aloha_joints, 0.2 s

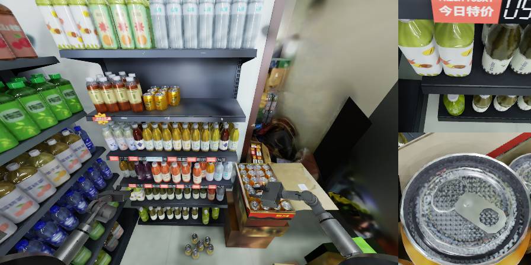R joints 99 -59 -83 -75 67 59 -60, 584 -352 -490, 47 64 -61, 79 -62 -4, 59. L joints 84 81 -94 -81 12 44 -18, 628 541 -545, 73 1 -68, 1 -100 0, 96. Torso joints 170. Base. Camera 55 0 344, 83 1 -56, 0 -100 -1
[1.460, 1.412, -1.644, -1.417, 0.203, 0.770, -0.317, 1.00, 1.731, -1.024, -1.452, -1.305, 1.173, 1.028, -1.053, 0.61, 0.170, 0.000, 0.000, 0.000]

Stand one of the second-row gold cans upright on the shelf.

[1.460, 1.412, -1.644, -1.417, 0.203, 0.770, -0.317, 1.00, 1.745, -1.000, -1.445, -1.388, 1.145, 1.086, -0.959, 0.18, 0.170, 0.000, 0.000, 0.000]
